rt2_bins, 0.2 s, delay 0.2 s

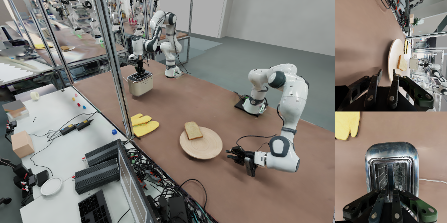R 533 -422 216, 0 -1 -100, 12 -99 1, 11. L 651 639 73, 11 -88 -45, 4 -45 89, 34. Camera 1385 832 925, -55 -56 -61, -71 70 0

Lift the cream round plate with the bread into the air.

0 128 128 128 128 128 128 255 128 128 128 128 128 128 153
